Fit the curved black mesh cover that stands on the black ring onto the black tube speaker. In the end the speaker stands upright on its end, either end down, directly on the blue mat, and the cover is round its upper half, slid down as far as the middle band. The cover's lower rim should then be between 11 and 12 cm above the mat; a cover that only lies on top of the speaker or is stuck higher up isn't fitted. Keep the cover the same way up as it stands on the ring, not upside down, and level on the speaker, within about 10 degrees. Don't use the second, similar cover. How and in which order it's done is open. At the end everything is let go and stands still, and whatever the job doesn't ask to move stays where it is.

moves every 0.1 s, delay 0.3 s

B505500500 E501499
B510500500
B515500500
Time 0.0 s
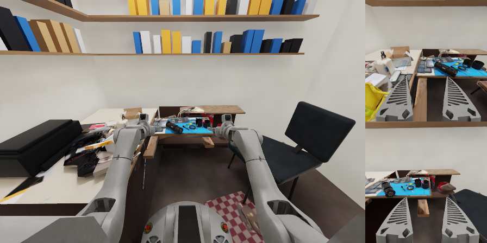C527 R558614446499543590600501501119e550594289 L443613447497544590600500503119e436593290 E500527

B519500500
B521500500
B522500500
B522500500
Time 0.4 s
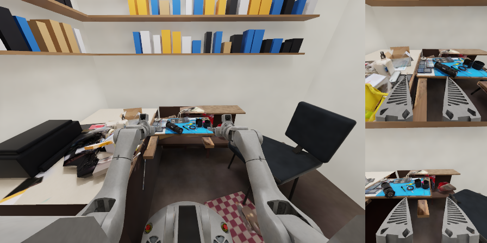C527 R561612443498543590600501502119e554591286 L446610443497544590600500504119e440590286 E500527

B522500500
B522500500
B522500500
B522500500
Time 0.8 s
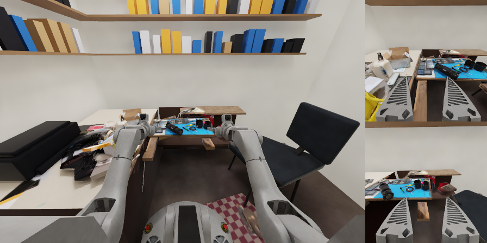C527 R561614441499543590600501500119e551593284 L445613443498544590600500502119e437593286 E500527

B522500500
B522500500
B522500500
B522500500
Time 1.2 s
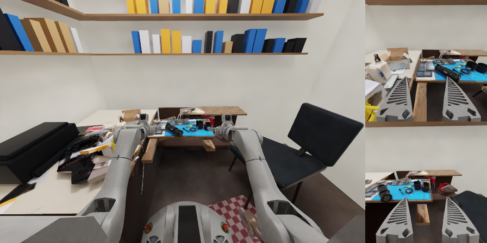C528 R563617439500543590600501499119e552596282 L448616442499544590600500501119e438596286 E500527

B522500500
B522500500
B522500500
B522500500
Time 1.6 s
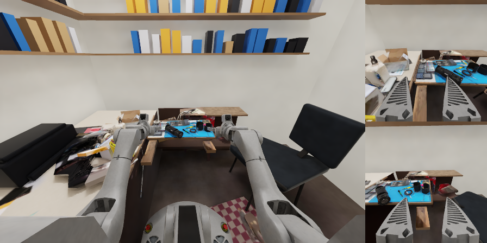C527 R561614443499543590600501501119e552593286 L445613444497544590600500503119e438593287 E500527

B522500500
B522500500
B522500500
B522500500
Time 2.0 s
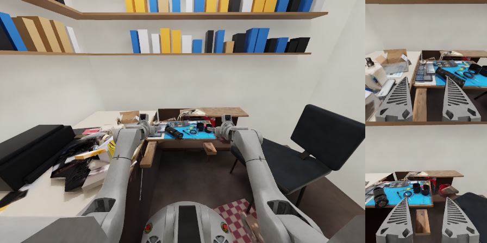C528 R559612447497543590600501503119e553591290 L443610446496544590600500505119e439590289 E500527

B522500500
B522500500
B523500500
B523500500
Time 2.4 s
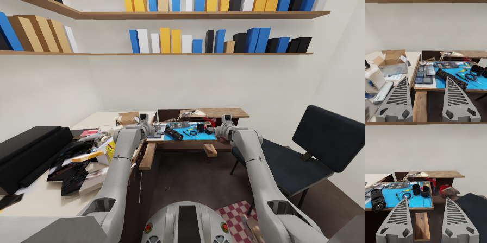C528 R556613443500543590600501500119e546592286 L441611445498544590600500502119e432591288 E500527

B523500500
B522500500
B522500500
B522500500
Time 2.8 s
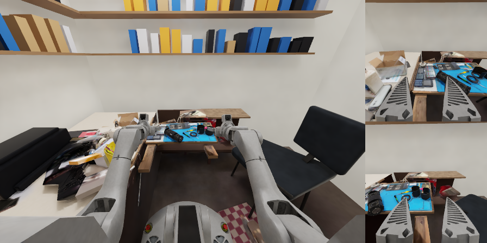C527 R559610442499543590600501500119e550590285 L444609444498544590600500502119e436589287 E500527

B522500500
B522500500
B522500500
B522500500
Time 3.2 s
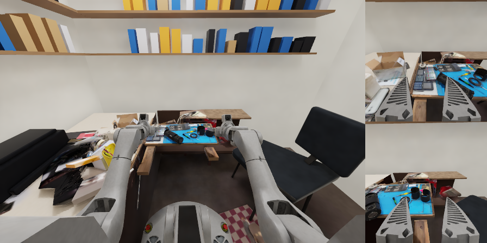C528 R563613441499543590600501500119e554593284 L448612443498544590600500502119e440592286 E500527

B522500500
B522500500
B522500500
B522500501
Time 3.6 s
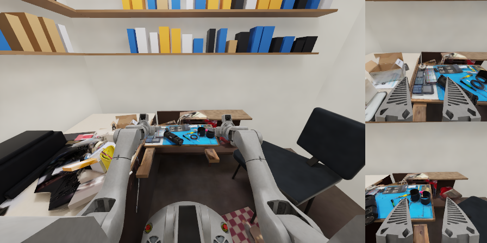C528 R559612441500543590600501500119e549592284 L444611443498544590600500502119e435591286 E500527

B522500500
B522500500
B522500500
B522500500
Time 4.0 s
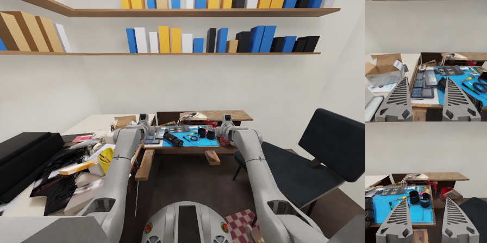C527 R560611441500543590600501500119e550591284 L445610444498544590600500502119e436590287 E500527

B522500500
B522500500
B522500500
B522500500
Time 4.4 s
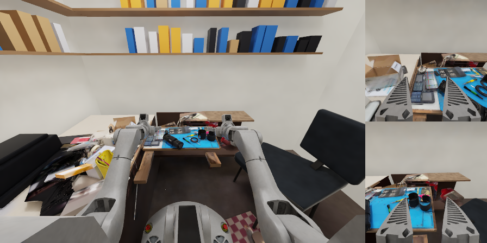C528 R557613440499543590600501501119e548593283 L442612442498544590600500503119e434592285 E500527

B522500500
B522500500
B522500500
B522500500
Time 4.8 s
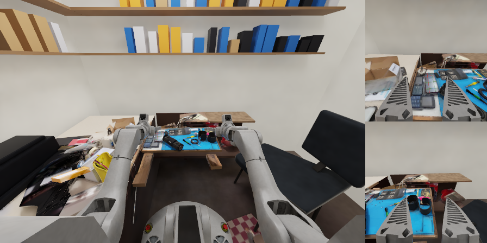C528 R561614441499543590600501500119e551593284 L446613443498544590600500502119e437593286 E500527

B522500500
B522500500
B522500500
B522500500
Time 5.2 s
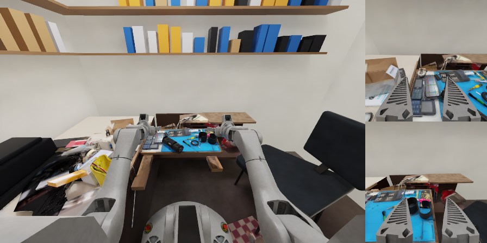C528 R562611443498543590600501501119e555590286 L447609444497544590600500503119e440589287 E500527

B522500500
B522500500
B522500500
B522500500
